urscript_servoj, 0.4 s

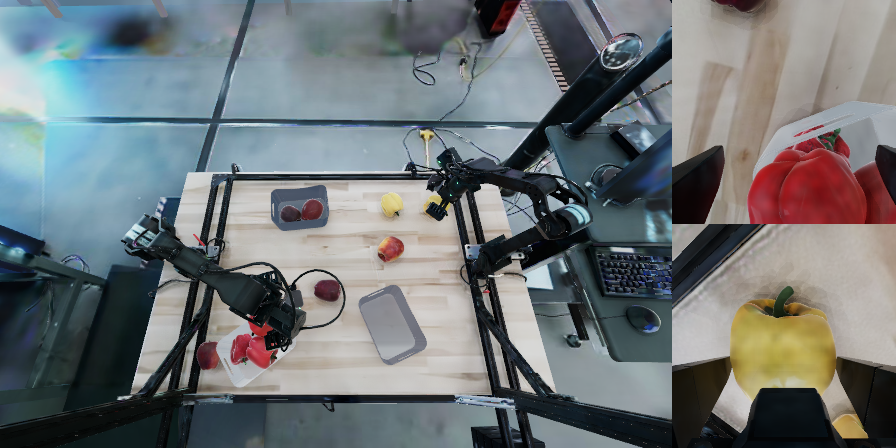R joints -65 85 46 -43 -3 -27, 226 -340 51, 10 12 -99, -80 60 0, 80. L joints -29 99 81 -68 -4 -43, -149 170 139, 3 -9 -100, -97 -26 0, 80. Camera -254 15 932, 42 0 -91, 0 -100 -1
servoj([-1.1379, 1.4821, 0.7953, -0.7446, -0.0501, -0.4780]) # right
rq_move(1) # right
servoj([-0.5083, 1.7339, 1.4122, -1.1899, -0.0652, -0.7558]) # left
rq_move(1) # left

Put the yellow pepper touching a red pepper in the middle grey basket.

servoj([-1.1391, 1.5323, 0.7690, -0.6761, -0.0521, -0.4775]) # right
rq_move(131) # right
servoj([-0.2318, 1.9272, 1.5376, -1.0504, -0.0355, -0.1663]) # left
rq_move(0) # left
